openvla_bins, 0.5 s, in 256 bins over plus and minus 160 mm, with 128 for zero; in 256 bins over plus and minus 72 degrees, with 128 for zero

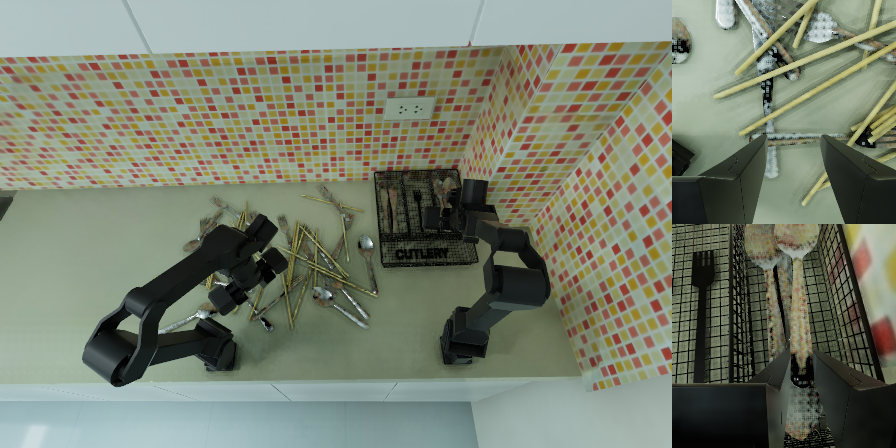R 333 -14 1011, 8 -7 99, 99 9 -8, 12. L -199 167 877, 0 53 85, 74 -57 35, 36. Camera 896, -3 -53 -84

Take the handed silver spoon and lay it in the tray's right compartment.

127 129 132 129 128 128 66 128 128 128 128 128 128 109
